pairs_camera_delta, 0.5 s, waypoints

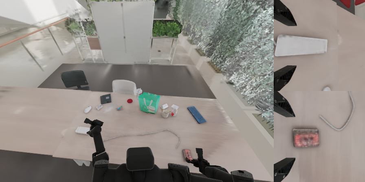R 547 674 1024, 3 33 94, 100 4 -4, 108. L -574 454 1243, -67 45 59, 13 -71 69, 108. Camera 1299, -1 -70 -71

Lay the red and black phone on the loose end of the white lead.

R: position x=-1 y=+25 z=+91 rotation rx=+0.2 ry=-0.3 rz=-0.1 grip=-1 | L: position x=+0 y=+0 z=+0 rotation rx=-0.1 ry=+0.0 rz=+0.0
